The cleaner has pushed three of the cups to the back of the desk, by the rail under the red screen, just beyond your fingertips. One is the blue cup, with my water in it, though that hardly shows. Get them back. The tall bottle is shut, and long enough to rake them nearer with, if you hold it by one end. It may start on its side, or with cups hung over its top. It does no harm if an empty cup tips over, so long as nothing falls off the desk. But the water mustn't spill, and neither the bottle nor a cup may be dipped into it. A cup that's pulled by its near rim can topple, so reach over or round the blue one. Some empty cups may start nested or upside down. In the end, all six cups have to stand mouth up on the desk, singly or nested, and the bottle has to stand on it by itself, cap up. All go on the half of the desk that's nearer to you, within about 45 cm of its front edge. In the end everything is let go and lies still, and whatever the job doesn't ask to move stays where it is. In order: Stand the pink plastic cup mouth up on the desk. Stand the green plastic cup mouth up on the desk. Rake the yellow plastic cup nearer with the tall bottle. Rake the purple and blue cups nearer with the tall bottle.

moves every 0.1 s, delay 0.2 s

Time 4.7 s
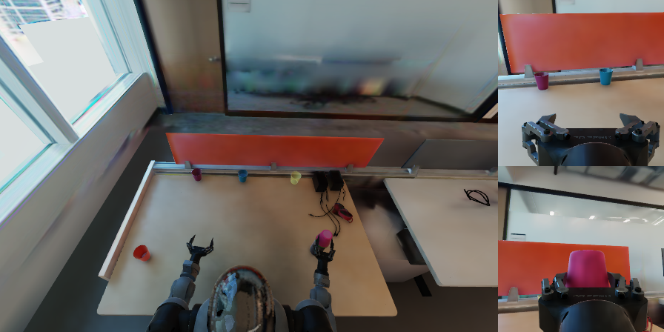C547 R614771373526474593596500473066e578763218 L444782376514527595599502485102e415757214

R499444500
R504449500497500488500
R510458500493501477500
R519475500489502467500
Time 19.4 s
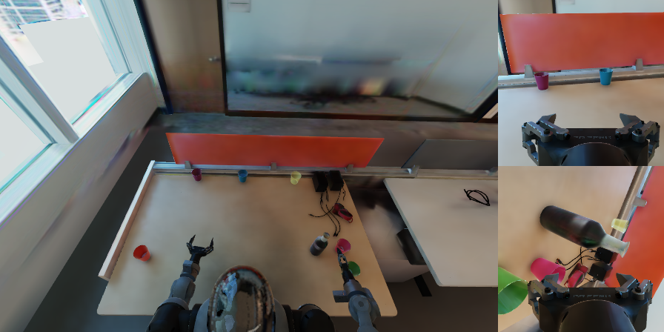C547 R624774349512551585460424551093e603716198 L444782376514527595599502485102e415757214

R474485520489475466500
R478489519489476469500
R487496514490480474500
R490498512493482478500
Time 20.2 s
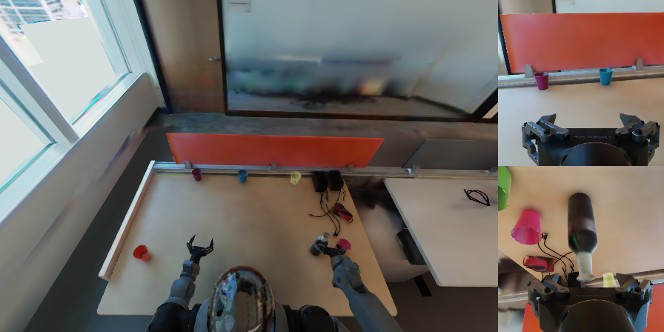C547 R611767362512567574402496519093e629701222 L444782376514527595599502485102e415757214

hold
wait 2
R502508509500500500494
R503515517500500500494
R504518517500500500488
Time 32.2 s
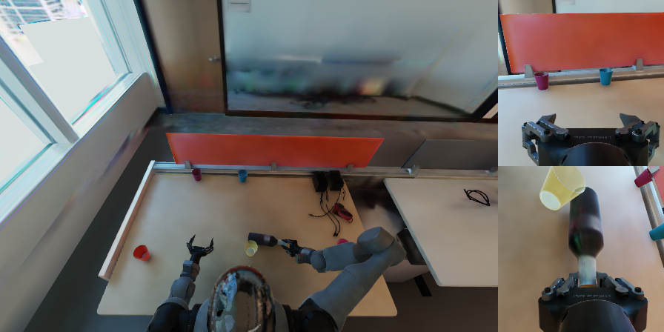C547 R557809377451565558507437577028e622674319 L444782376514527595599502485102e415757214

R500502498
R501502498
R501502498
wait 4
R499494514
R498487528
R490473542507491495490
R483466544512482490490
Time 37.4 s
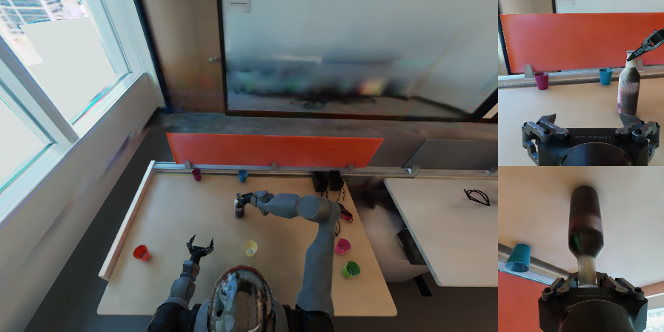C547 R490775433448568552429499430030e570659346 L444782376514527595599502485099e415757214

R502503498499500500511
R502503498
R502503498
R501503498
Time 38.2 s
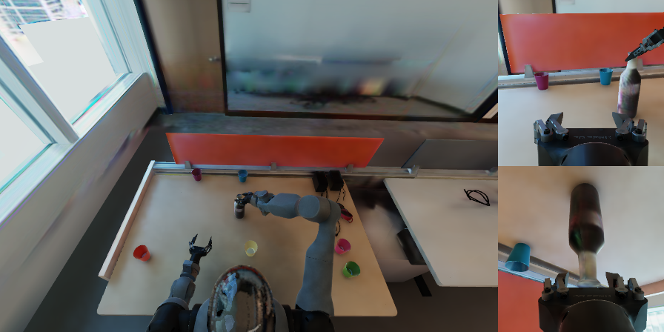C547 R491775433448568552429499430061e572658345 L445782376515527595598505483081e413757216

R541472473501502500500e548478472 L516496523502520535500
R550479471502504501500e554484469 L515493526504521538500
R551482471503505503500 L516494525504521539500
R553489470503506504500 L518492525504521538500
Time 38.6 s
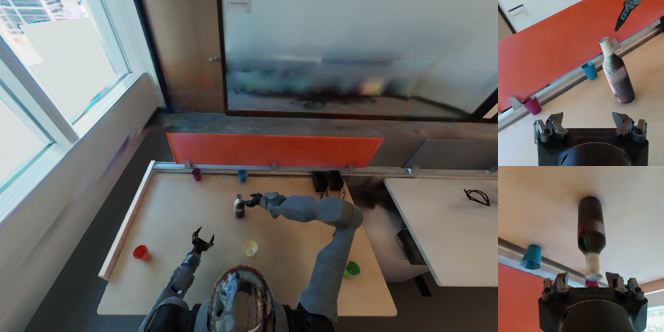C547 R505765424450567554427500432061e585650335 L450780385524532591579549462081e394755233

R555492472504507504500 L519491525505521538500
R557495473504509505500 L520490525506522538500
R556495473505510506500 L521490525506522538500
R554495475506511506500 L523488526506521538500e497492562
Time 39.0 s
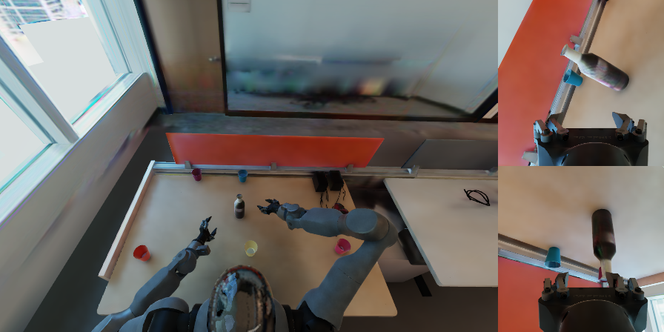C547 R527760413452561563421501439061e603646321 L458777395531541586524584451081e376747261

R552495476506511506500 L526487526506521538500e508500560
R544495480505510505500 L530485526506521537500
R538495484503509503500e529513463 L531484527506521538500
R527495489502506502500e524512469 L533485527505522538500
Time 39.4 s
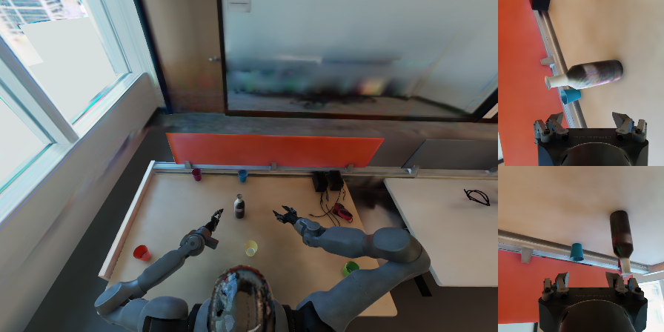C547 R549757404458551575413499451061e618649305 L468772405531551580459583463081e375742288

R521496493502505502500 L534486528505522538500
R511497497 L530490527504520536500
R503498499 L528495525503519535500
Re506507495 L519500522502516530500
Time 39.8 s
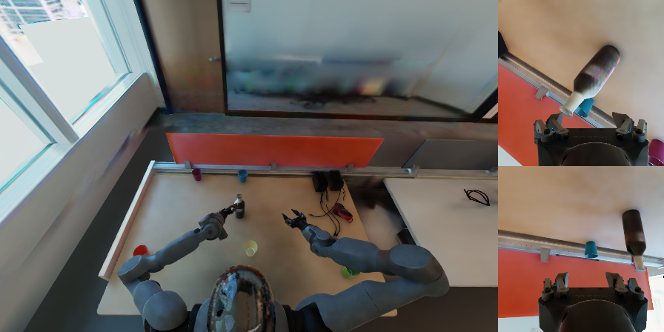C547 R560756399463548580409499459061e626652294 L483766415525560576413548491081e386739314

Re507508494 L513504518501512525500
R499498501 L505507513501509519500
L504506509501507514500
L499504505500503507500
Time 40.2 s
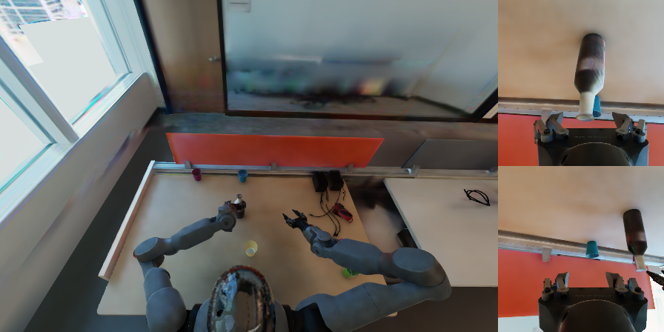C547 R561756399463547580409498459061e628654292 L491767422516566573401508514081e397733330

L501501502
hold
hold
hold
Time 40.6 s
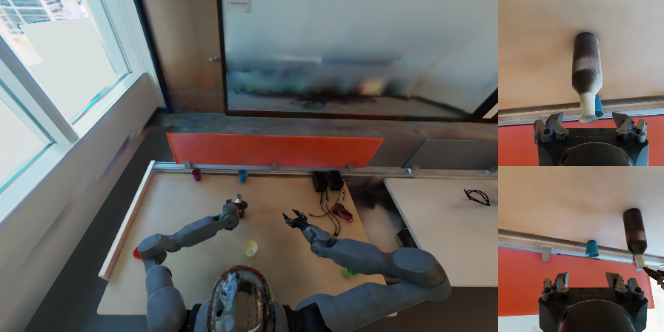C547 R560756399463547580409499459061e628654292 L491768424513567573402500518081e399732333

hold
hold
L500507508500500500473
L501515515500500500473
L501518517500499501482
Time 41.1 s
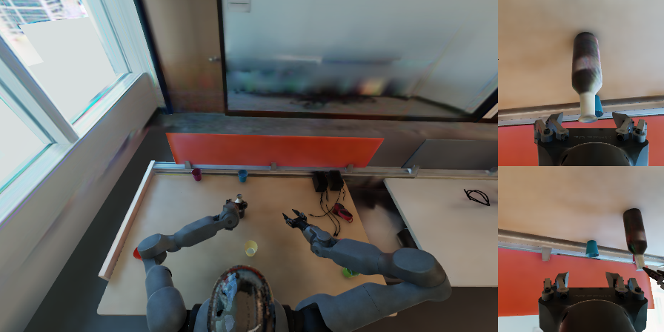C547 R560756399463547580409499459061e628654292 L491768425514567573402500518077e400732333

L501518515
L501514512e503494506
L500511510e501493505
L500504506
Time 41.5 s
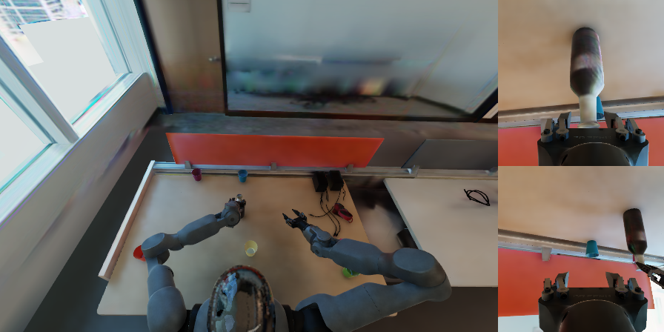C547 R560756399463547580409499459061e628654292 L492774431513567573402499518055e402732334

L500502502
hold
hold
Le497486505
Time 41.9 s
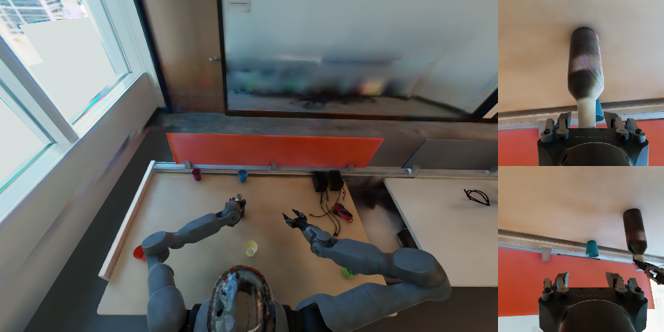C547 R560756399463547580409499459061e628654292 L492776433512567573402499518055e402730335

Le494472510
L498499501e493466511
Le495464511
L498500500e496460511
L496500501e497455511
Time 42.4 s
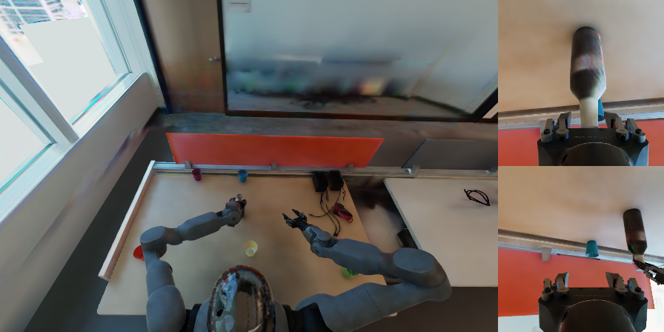C547 R560756399463547580409499459061e628654292 L493776433513567573402499518055e401722339

L495500501e499453511
L494500501e502451510
L494500501e505450510
L495499502e508450509
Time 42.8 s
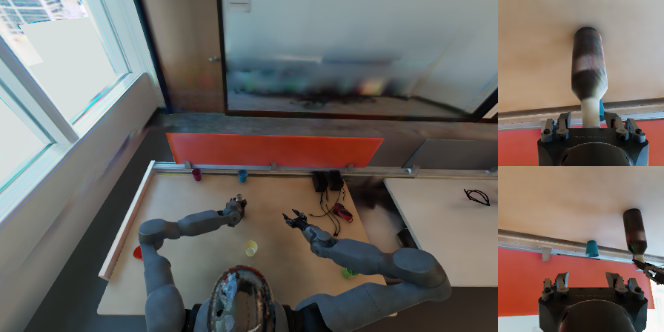C547 R560756399463547580409499459061e628654292 L494776432513567573402499519055e402710342

L493500502e510450508
L493499503e512450507
L491499503e515451506
L492498503e517451505
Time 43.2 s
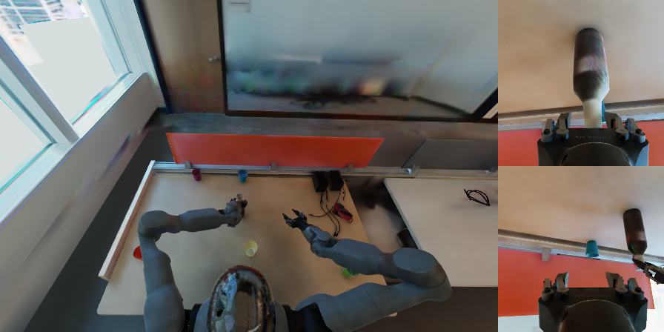C547 R560756399463547580409499459061e628654292 L494777432514567573402499519055e405696345

L492498503e520452504
L493498503e523453503
L492497504e525454501
L492497504
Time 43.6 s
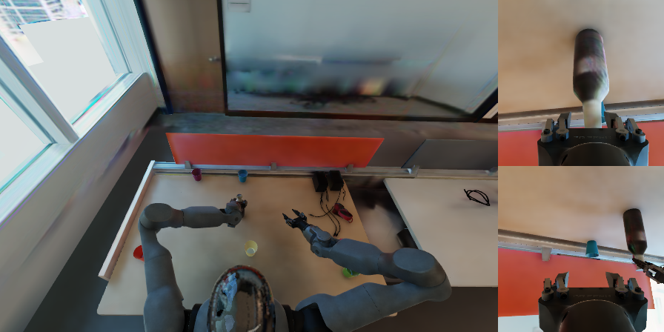C547 R560756399463547580409499459061e628654292 L494777432514567573402500519055e410683347

L492496504
L494499502
L498498502
hold
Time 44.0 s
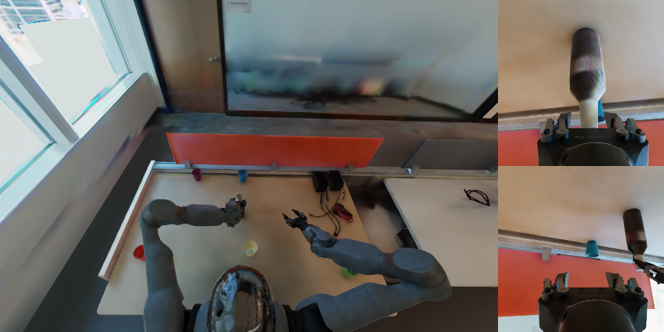C547 R560756399463547580409499459061e628654292 L493777433513567573402499518055e414675347

L498499501
hold
hold
hold
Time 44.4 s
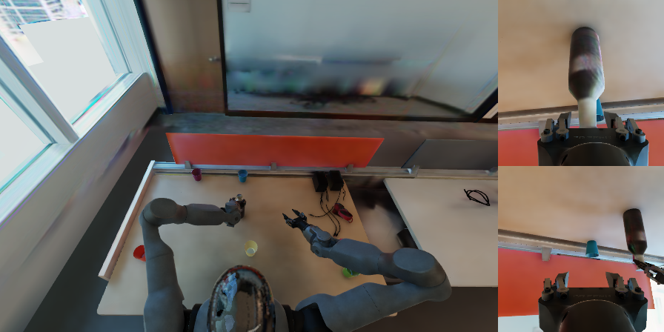C547 R560756399463547580409499459061e628654292 L492776433513567573402499518055e415673347

hold
hold
L500500500500500500460
L500500500500500500460
L500500500500500500460
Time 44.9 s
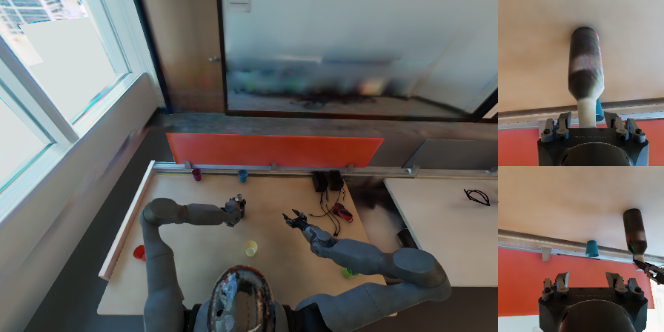C547 R560756399463547580409499459061e628654292 L492776433513567573402499518049e416672347

L500500500500500500472
L500500500500500500472
L500500500500500500472
L499494501499499493490
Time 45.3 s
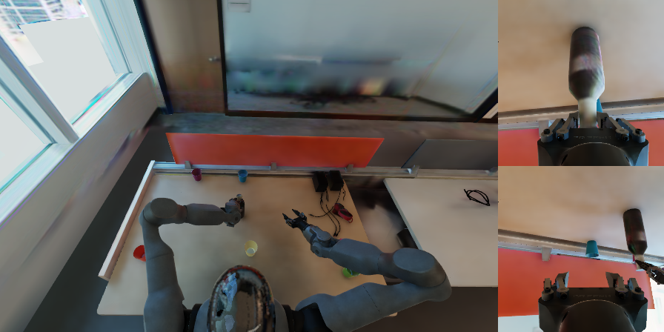C547 R560756399463547580409499459061e628654292 L492776433513567573402499518029e415673347

L499488503498499485490
L493485508496495479490
L489485514495491477490
L482490519495487477490
L477495521494485478490
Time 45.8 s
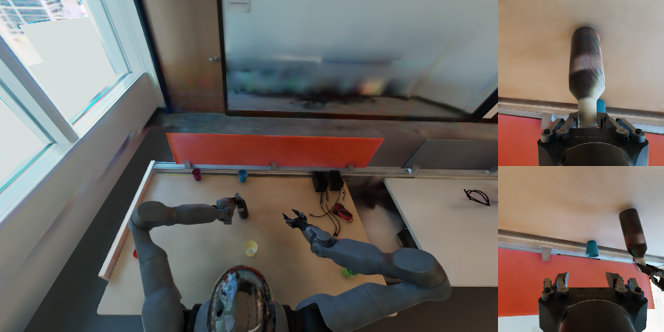C547 R560756399463547580409499459061e628654292 L491774434524567570403522512029e405675343

L472500522494483479490
L470501523494482480490
L467504522495481481490
L466505522495480482490
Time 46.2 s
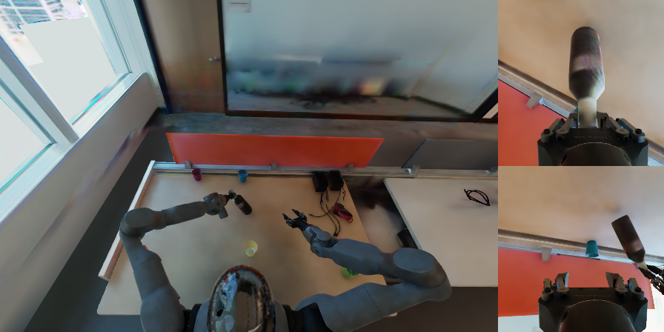C547 R560756399463547580409499459061e628654292 L481775441529567568415551487029e395684339

L465508521495479483490
L466508521496478483490
L466508519497478484490
L466508517497478484490
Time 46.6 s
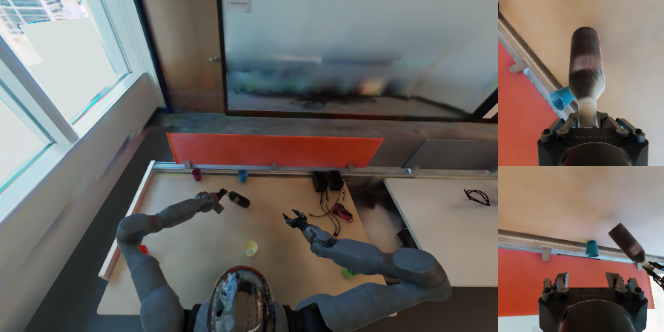C547 R560756399463547580409499459061e628654292 L468780448526567569439567458029e390692336

L469508516497477484490
L470508517498477485490
L474508516499477486490
L476508514499476486490
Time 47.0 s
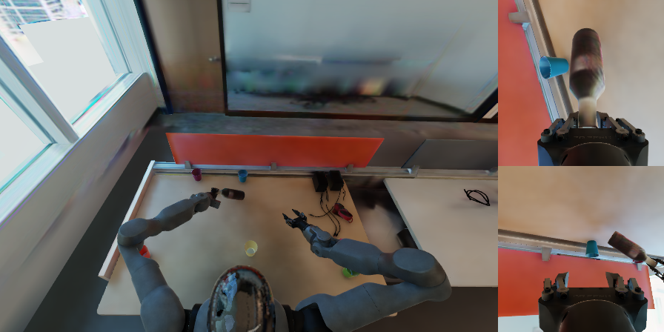C547 R560756399463547580409499459061e628654292 L454786453518568571473573437029e388700334

L483507513499477486490
L486506513500477487490
L490504513501476487490
L494505512501476488490
